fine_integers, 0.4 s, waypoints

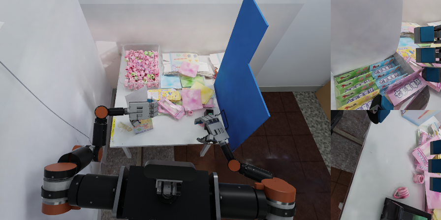R 422 -200 165, 5 37 -93, -99 14 0, 85, tips -100 -51 144, -129 -154 145, -99 -168 142, -74 -188 139. L 521 182 238, 69 25 -68, 51 -83 22, 55, tips -101 57 140, -113 138 143, -78 139 137, -47 148 130. Camera -85 13 1311, 50 2 -86, 6 -100 2
42204,-19980,16524,-18561,21320,3603,8528,-9967,-5093,14400,-12904,-15408,14466,-9918,-16780,14222,-7402,-18844,13934,52126,18157,23755,-27125,-9143,-12598,5529,-10053,5662,14043,-11343,13795,14269,-7750,13944,13705,-4678,14784,13023

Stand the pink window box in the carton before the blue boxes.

42200,-19978,16537,-18560,21320,3607,8779,-9964,-5134,14382,-12813,-15282,14472,-9817,-16628,14221,-7307,-18690,13938,52129,18152,23304,-27139,-9132,-12561,5460,-10084,5719,14014,-11436,13941,14293,-7838,14094,13759,-4607,14649,12953
